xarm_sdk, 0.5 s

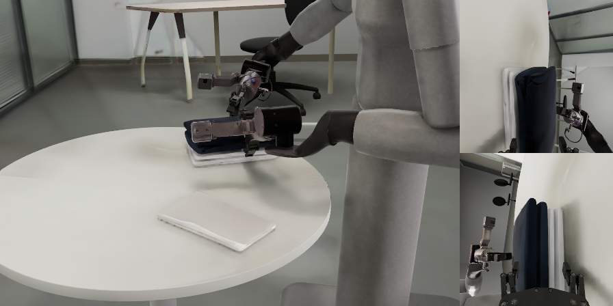R 385 -253 62, 16 94 -31, 15 -33 -93, 71. L 319 -86 87, 40 -82 -42, 18 -38 91, 71. Camera 136 1137 545, 16 -91 -38, -98 -18 0
right.set_servo_cartesian([385.1, -252.7, 62.1, -108.5, -11.4, -5.8])
right.set_gripper_position(850)
left.set_servo_cartesian([319.0, -85.7, 86.8, 114.8, 0.1, 25.9])
left.set_gripper_position(850)

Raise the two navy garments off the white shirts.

right.set_servo_cartesian([388.4, -234.1, 60.0, -108.2, -11.4, -5.9])
left.set_servo_cartesian([338.6, -127.2, 93.2, 114.9, 0.0, 25.7])
